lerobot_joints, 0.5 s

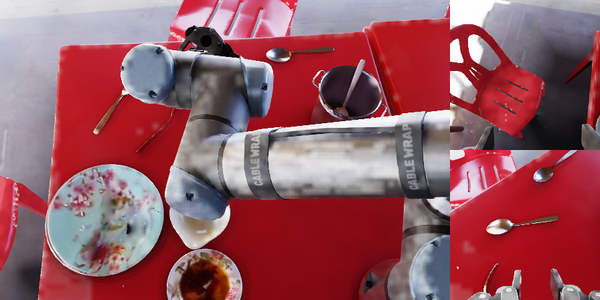R joints -35 -97 -117 -65 59 112, 473 -181 140, 35 -41 -84, -80 -60 -4, 34. L joints -45 -53 -111 -86 70 41, 373 439 430, 47 -1 -88, 0 -100 1, 88. Camera 1 -5 875, 42 -19 -89, -35 -93 4
{"right_j1.pos": -34.8, "right_j2.pos": -97.0, "right_j3.pos": -117.4, "right_j4.pos": -64.8, "right_j5.pos": 58.5, "right_j6.pos": 111.7, "right_grip.pos": 39, "left_j1.pos": -45.0, "left_j2.pos": -52.9, "left_j3.pos": -110.6, "left_j4.pos": -86.2, "left_j5.pos": 70.3, "left_j6.pos": 41.0, "left_grip.pos": 100}

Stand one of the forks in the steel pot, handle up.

{"right_j1.pos": -32.0, "right_j2.pos": -117.5, "right_j3.pos": -101.6, "right_j4.pos": -63.0, "right_j5.pos": 68.1, "right_j6.pos": 119.8, "right_grip.pos": 38, "left_j1.pos": -45.0, "left_j2.pos": -52.9, "left_j3.pos": -110.6, "left_j4.pos": -86.2, "left_j5.pos": 70.3, "left_j6.pos": 41.0, "left_grip.pos": 100}
